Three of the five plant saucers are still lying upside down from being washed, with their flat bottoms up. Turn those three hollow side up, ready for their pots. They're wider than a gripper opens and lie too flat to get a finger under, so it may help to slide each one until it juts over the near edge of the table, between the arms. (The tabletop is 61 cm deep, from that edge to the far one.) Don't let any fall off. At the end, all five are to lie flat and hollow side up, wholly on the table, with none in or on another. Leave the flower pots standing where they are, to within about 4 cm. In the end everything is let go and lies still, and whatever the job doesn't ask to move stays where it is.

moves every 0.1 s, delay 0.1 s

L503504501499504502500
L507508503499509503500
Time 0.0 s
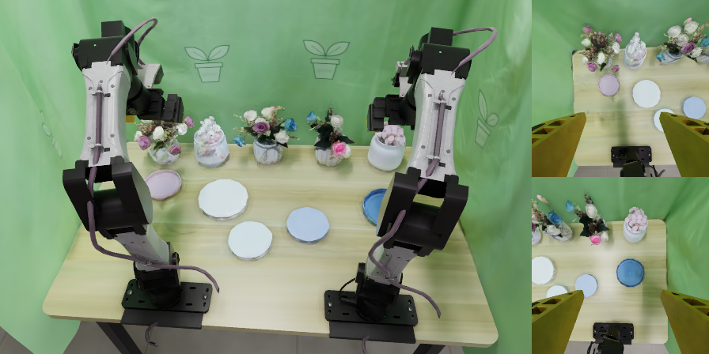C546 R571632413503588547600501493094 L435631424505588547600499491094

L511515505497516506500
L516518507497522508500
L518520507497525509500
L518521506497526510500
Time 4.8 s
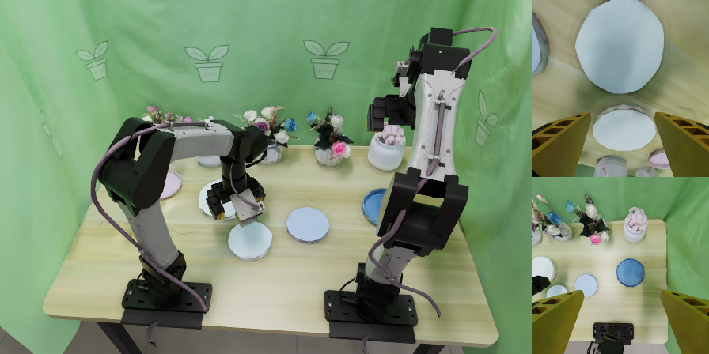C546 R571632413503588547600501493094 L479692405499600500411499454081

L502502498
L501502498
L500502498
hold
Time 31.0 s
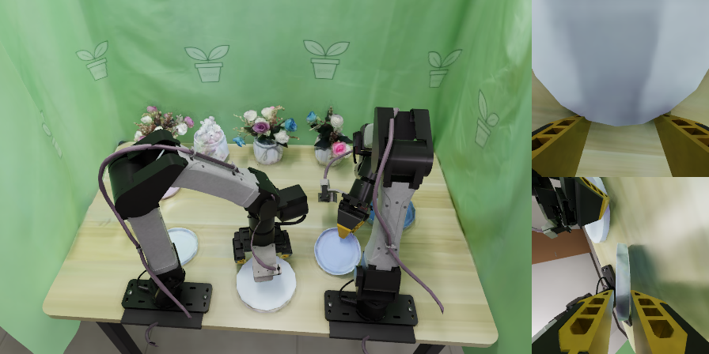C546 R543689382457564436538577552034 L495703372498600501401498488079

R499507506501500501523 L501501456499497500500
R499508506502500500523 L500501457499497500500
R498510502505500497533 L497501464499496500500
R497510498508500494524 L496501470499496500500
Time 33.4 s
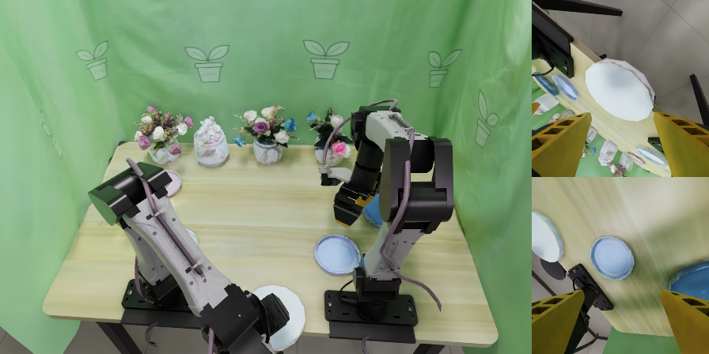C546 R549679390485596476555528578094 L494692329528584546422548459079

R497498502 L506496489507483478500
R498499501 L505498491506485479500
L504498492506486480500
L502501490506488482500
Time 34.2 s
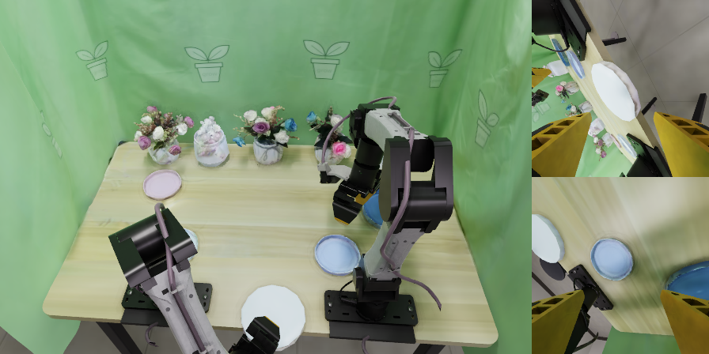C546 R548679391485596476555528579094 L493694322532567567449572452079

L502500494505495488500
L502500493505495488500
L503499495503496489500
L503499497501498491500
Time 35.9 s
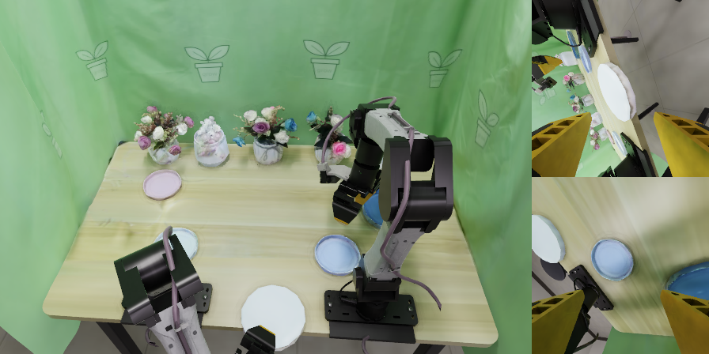C546 R548679391485596476555528578094 L494695319536558573463581454079

hold
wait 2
L501504504502497498500
L502508507504494495500
L504513512507490491500
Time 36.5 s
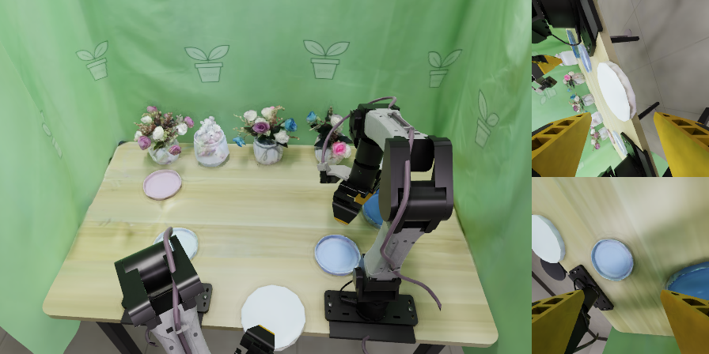C546 R548679391485596476555528578094 L493696320535556575464582456079

L506515515508487487500
L510515518507486484500
L514514520506486482500
L516507521502490485486
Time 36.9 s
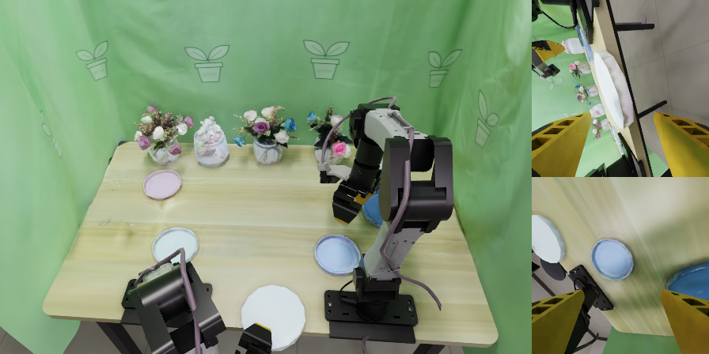C546 R548679391485596476555528578094 L493702326531543585474589464079

L517503522499494489486
L513494515498497493460
L508487509499498496460
L506479501497499496460
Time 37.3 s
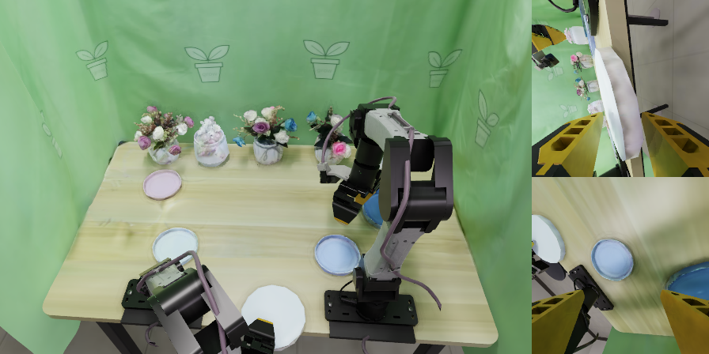C546 R548679391485596476555528578094 L497704333528538588483593466030

L506473500496499496470
L505476498493498495477
L502484497492496497483
L499493496492495498486
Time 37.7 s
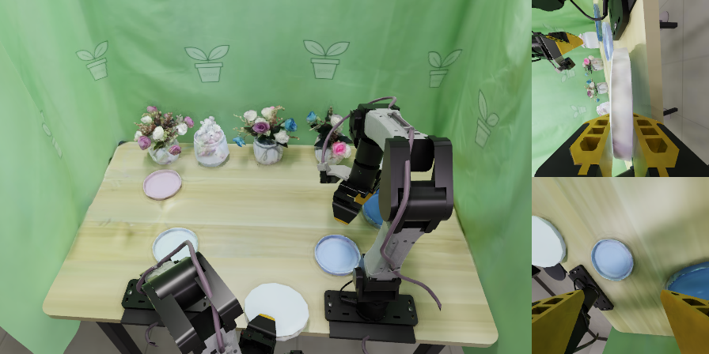C546 R548679391485596476555528578094 L498695334532533589484594471014

L499497496492496499487
L500487499488495499487
L501477502483494500490
L502465508476493500490
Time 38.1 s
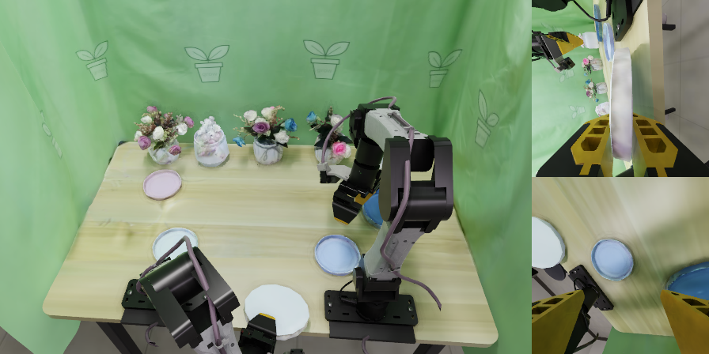C546 R548679391485596476555528578094 L499693334532537587485593466013

L503458514474493502490
L503458517474495503490
L503463516474497504490
L502473515474498505490
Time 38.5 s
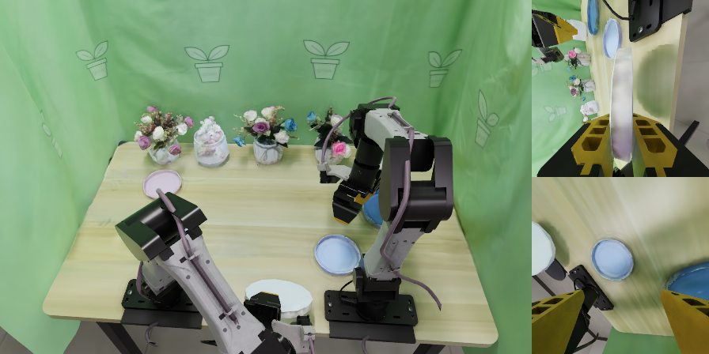C546 R548679391485596476555528578094 L500680338526559577491581441013

L502479515474499505490
L500486509482500505490
L498492503489502504490
L500496498494502503490
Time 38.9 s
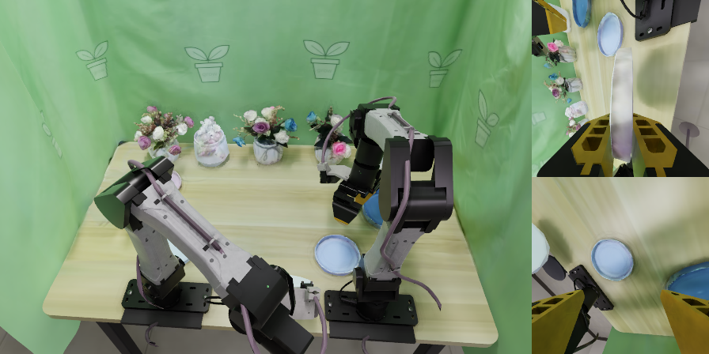C546 R548679391485596476555528578094 L501674343521574563490566426013

L501496499495501500490
L502494499496500498490
L503494500496499498490
L502494500497499497490
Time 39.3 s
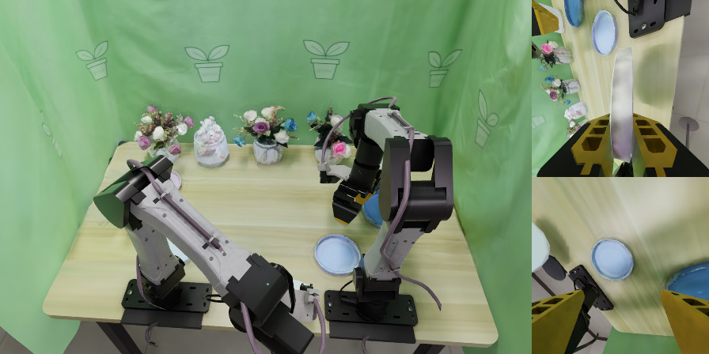C546 R548679391485596476555528578094 L500674343519576562486564425013

L503495499497499497490
L503496498
L502497499
L502497499
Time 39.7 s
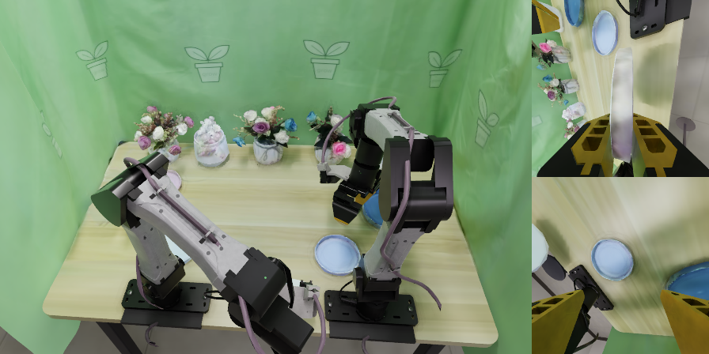C546 R548679391485596476555528578094 L500674343520578560488563423013

L502498499
L502498499
hold
hold
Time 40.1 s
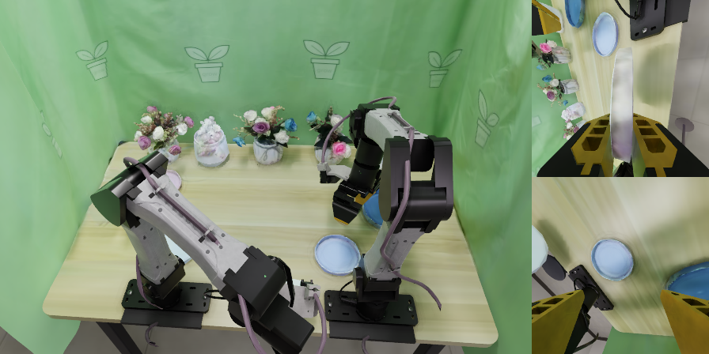C546 R548679391485596476555528578094 L501673342521578559489562423013

hold
hold
L501496506492499501490
L502493511485498501490
L501490514479498502490
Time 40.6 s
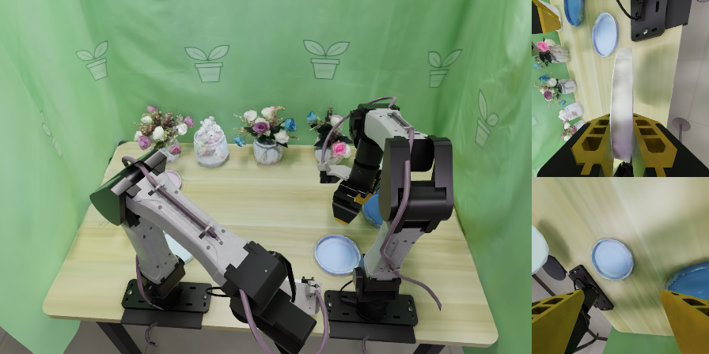C546 R548679391485596476555528578094 L502672345520582554493557418013

L499492512477500504490
L498496510475502505490
L498499507474503505490
L498500505473504505490
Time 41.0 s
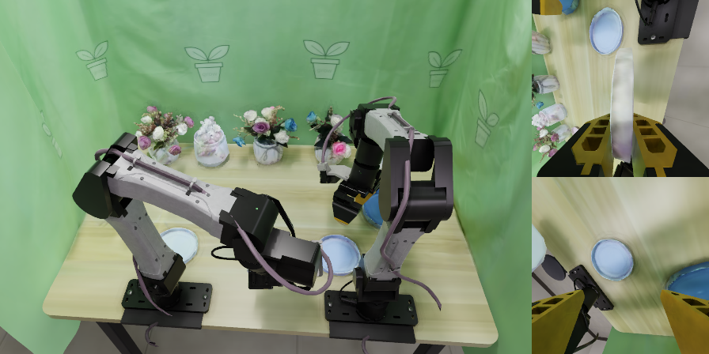C546 R548679391485596476555528578094 L502668351517591537499538407013

L498501504472504505490
L499502503472504503490
L500502501471504502490
L500501500470504501490
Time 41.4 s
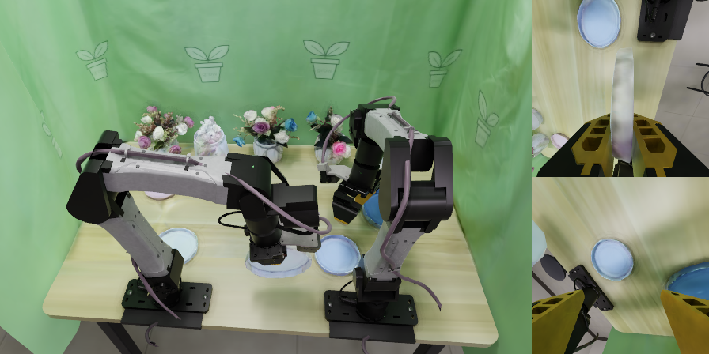C546 R548679391485596476555528578094 L501668358513598514503513401013

L501501500470504500490
L500503499469505501490
L501506499469505501490
L501509500469504500490
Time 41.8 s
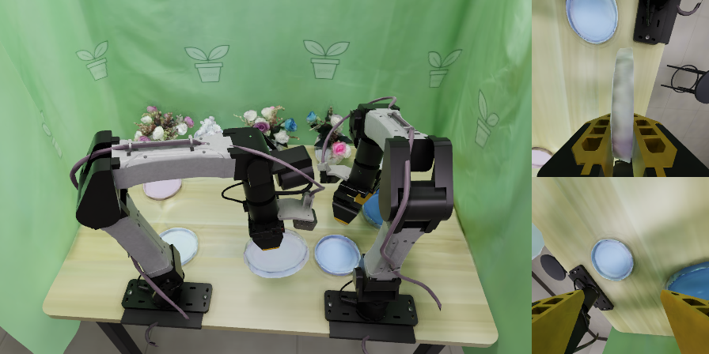C546 R548679391485596476555528578094 L500668363512598488507487401013

L502509501469503499490
L502512503468503498490
L504515504468502497490
L503522504469502496490
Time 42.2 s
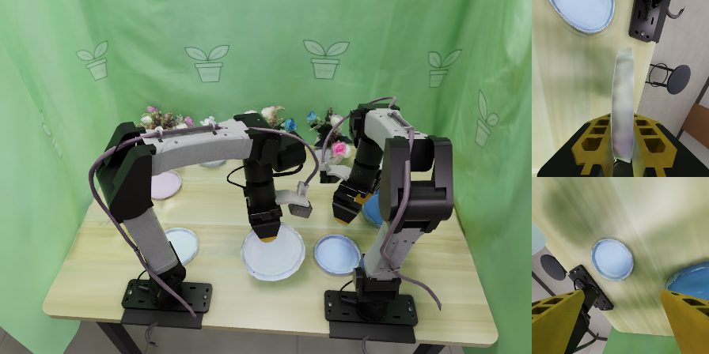C546 R548679391485596476555528578094 L498672368510592461511460409013

L503527505470501495490
L502529504472501495490
L501530501475500496490
L500528499478500496490
